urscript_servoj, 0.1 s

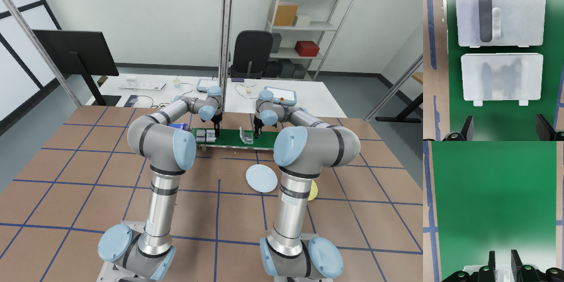R joints 92 -59 84 -116 -93 92, 673 -232 105, -1 -3 -100, -100 2 1, 21. L joints -105 -129 -70 -69 85 -109, 678 23 116, 0 -10 -100, 100 6 -1, 72. Camera -115 29 936, 66 3 -75, 6 -100 2
servoj([1.5976, -1.0211, 1.4645, -2.0163, -1.6178, 1.6143]) # right
rq_move(195) # right
servoj([-1.8356, -2.2517, -1.2243, -1.2003, 1.4919, -1.8990]) # left
rq_move(46) # left

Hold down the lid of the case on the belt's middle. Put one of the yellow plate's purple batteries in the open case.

servoj([1.5639, -1.0551, 1.4679, -1.9958, -1.5478, 1.5804]) # right
servoj([-1.8675, -2.2622, -1.1421, -1.2969, 1.5857, -1.9291]) # left
